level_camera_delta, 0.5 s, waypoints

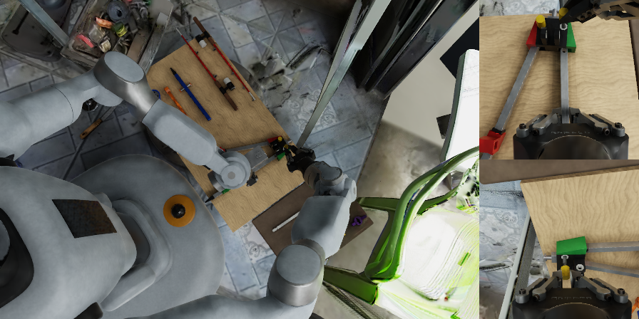R 156 1206 300, -32 74 59, -88 0 -48, 12. L 42 1246 226, 20 97 15, 56 2 -83, 12. Camera 1424, 0 98 21, 100 0 0

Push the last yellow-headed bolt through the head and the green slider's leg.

R500500500500500500488 L513500508500499499488
